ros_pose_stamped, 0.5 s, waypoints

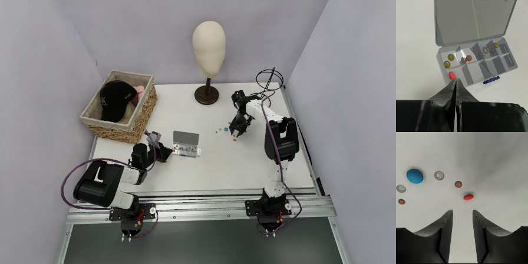R 369 -198 50, 12 -5 -99, -57 -82 -3, 26. L 284 145 39, 73 -61 -32, -50 -78 37, 0. Camera -170 16 945, 53 -1 -85, -3 -100 0
right_pose: {position: {x: 0.3687, y: -0.1983, z: 0.0502}, orientation: {x: 0.951, y: -0.302, z: 0.064, w: 0.006}}
right_gripper: {position: 0.0265}
left_pose: {position: {x: 0.2845, y: 0.1454, z: 0.0395}, orientation: {x: 0.803, y: -0.119, z: 0.497, w: 0.306}}
left_gripper: {position: 0.0000}

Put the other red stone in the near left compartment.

right_pose: {position: {x: 0.3647, y: -0.2002, z: 0.0362}, orientation: {x: 0.962, y: -0.266, z: 0.051, w: 0.013}}
right_gripper: {position: 0.0271}
left_pose: {position: {x: 0.2782, y: 0.1494, z: 0.0255}, orientation: {x: 0.823, y: -0.107, z: 0.471, w: 0.298}}
